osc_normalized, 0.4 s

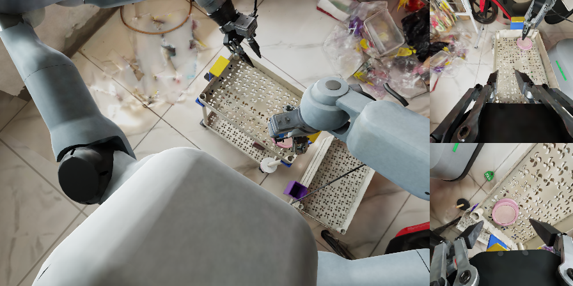R 337 -95 439, 4 -3 -100, 72 70 0, 98. L 461 105 502, -5 -74 -67, -100 8 -1, 36. Camera 91 18 1181, 14 8 -99, 52 -85 0

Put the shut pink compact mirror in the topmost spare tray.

[0.007, 0.000, -0.131, 0.006, 0.020, -0.058, -0.96, 0.000, 0.000, 0.000, 0.000, 0.000, 0.000, 0.29]
